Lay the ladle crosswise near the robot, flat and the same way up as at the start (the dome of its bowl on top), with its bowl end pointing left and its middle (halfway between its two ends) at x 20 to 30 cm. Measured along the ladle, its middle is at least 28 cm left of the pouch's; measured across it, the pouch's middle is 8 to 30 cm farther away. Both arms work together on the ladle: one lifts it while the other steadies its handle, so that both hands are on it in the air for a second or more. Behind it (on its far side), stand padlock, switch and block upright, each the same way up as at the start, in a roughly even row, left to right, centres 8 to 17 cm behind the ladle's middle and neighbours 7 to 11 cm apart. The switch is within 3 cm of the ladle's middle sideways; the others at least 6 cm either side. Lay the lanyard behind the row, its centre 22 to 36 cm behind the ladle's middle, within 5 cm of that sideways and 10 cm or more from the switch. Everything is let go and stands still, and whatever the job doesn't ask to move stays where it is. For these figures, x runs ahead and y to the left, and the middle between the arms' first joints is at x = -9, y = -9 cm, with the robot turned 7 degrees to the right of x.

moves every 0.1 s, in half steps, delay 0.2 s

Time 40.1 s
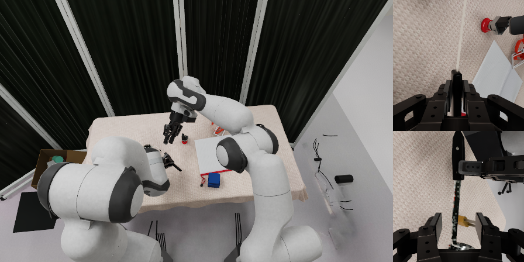C556 R463753403464567435456426448041e543669347 L468764380547574548549433555013e444623293

R472518497495508504500 L495498496506500495490
R477514497496508502500 L498496496515498487490
R480512500498506503500 L502494497526496479490
R483508502498506503500 L498496493522496481490
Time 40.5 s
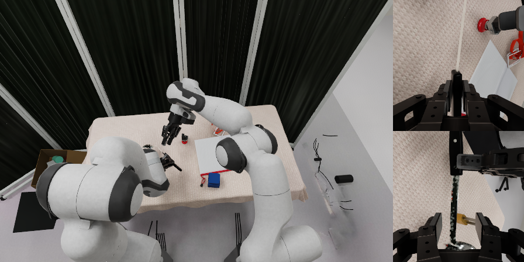C556 R461755402462566435456425450041e543670347 L469763380550570551547429553013e444623293

R484506501499506502500 L490500493514496491490
R486506502 L490504493508498496490
R486506502 L494502498
R487506500 L497502498
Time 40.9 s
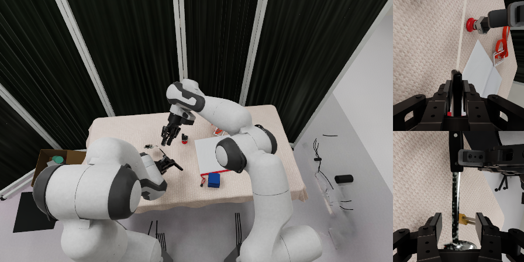C556 R461755402461566435456425450041e542671348 L469763380554562557540421547013e443623293

R492504501 L495504496
R494502501 L494504495
L495504496
L497502498
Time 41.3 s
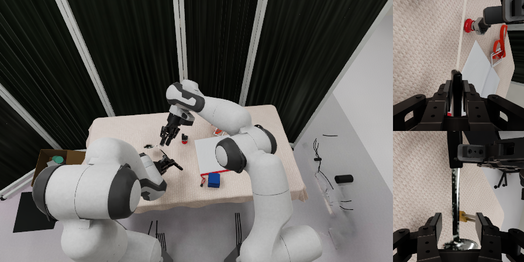C556 R459756402460565436455425452041e542671348 L469762380554561558540421546013e442623293

hold
hold
hold
hold
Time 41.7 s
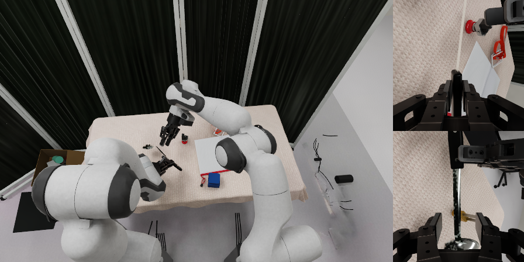C556 R459756402460565436455425452041e542671348 L469763379554561559539420546013e442623293

R492516484499498502500
R484534468499496502500
R479544459
R478548453
R483540459
R490530467
R499518479
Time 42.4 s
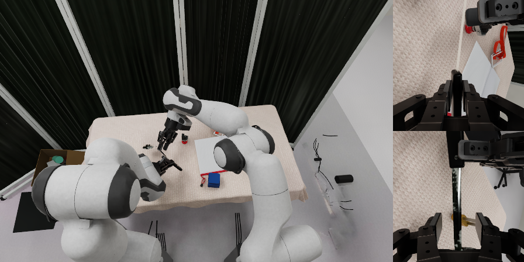C556 R455762397461565435455424453041e541671347 L469763379554561559539420546013e442623293

R504508488
R508502493502496504500
R508498496502496504500
R508498496
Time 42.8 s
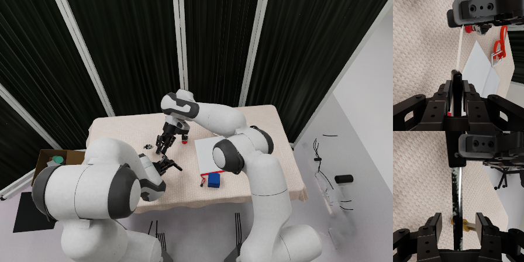C556 R454764394461564434455424453041e540671347 L469763379554561558540420546013e442623293

R508498496
R508498496502498501460
R507498498502500501460
R506496499500500500463
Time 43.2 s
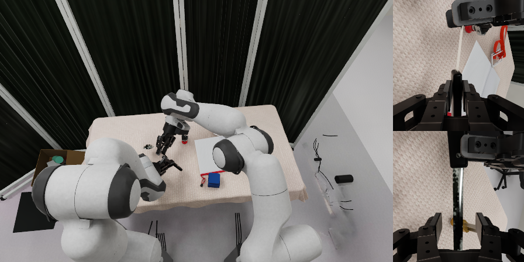C556 R454765394461564434457424451037e540671347 L469763379554561558540420546013e442623293

R504494498500500500472
R503496500500500500482
R501496498500500500489
R501496498500500500489
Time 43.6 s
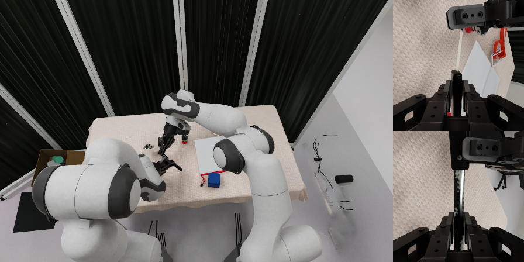C556 R455765394460564435457424451011e540671347 L469763379554560558540420546013e442623293

R501496498500500500489
hold
hold
hold
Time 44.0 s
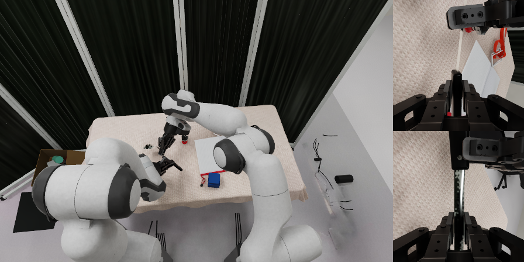C556 R455765394460565435457424451011e541670347 L469763379554560558540420546013e442622293

hold
R502494497 L501498498
R505490496 L504494498
R506486495 L507490498
R509484494 L508488496
R512482491 L509486494
R511482488 L512486491
R511484486 L511486488
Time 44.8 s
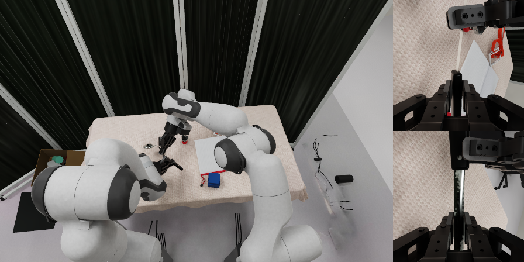C556 R456763395460565436457425451011e541669346 L470761380555560559540420545013e442622292

R512484484 L511488488
R512484484 L512488487
R513486482 L512488487
R513486482 L514490485496496502490
